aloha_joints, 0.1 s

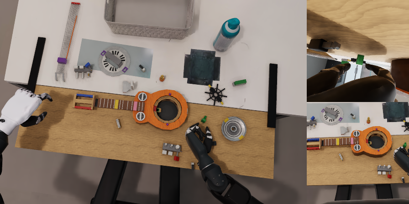R joints -30 -51 62 -17 -120 -3 21, 437 -201 27, 79 -34 -50, 29 94 -19, 29, tips -16 93 168, -16 145 178, -33 104 137, -39 104 115, -53 104 115. L joints -18 50 11 -20 26 1 -51, 406 331 174, 5 -52 -85, 91 -33 25, 41, tips 42 103 149, 42 168 146, 50 116 106, 63 116 91, 86 113 82. Camera 297 -33 1038, 20 3 -98, 14 -99 0
[-0.316, 0.878, 0.184, -0.348, 0.446, 0.010, -0.895, 0.68, 0.042, 0.103, 0.149, 0.042, 0.168, 0.146, 0.050, 0.116, 0.106, 0.063, 0.116, 0.091, 0.086, 0.113, 0.082, -0.525, -0.883, 1.087, -0.302, -2.102, -0.052, 0.374, 0.43, -0.016, 0.093, 0.168, -0.016, 0.145, 0.178, -0.033, 0.104, 0.137, -0.039, 0.104, 0.115, -0.053, 0.104, 0.115]

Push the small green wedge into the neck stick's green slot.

[-0.316, 0.878, 0.184, -0.348, 0.446, 0.009, -0.894, 0.76, 0.042, 0.104, 0.149, 0.042, 0.168, 0.146, 0.050, 0.116, 0.106, 0.063, 0.116, 0.091, 0.086, 0.113, 0.082, -0.530, -0.875, 1.083, -0.285, -2.095, -0.046, 0.367, 0.40, -0.016, 0.092, 0.168, -0.016, 0.146, 0.178, -0.033, 0.104, 0.137, -0.039, 0.104, 0.115, -0.053, 0.104, 0.115]
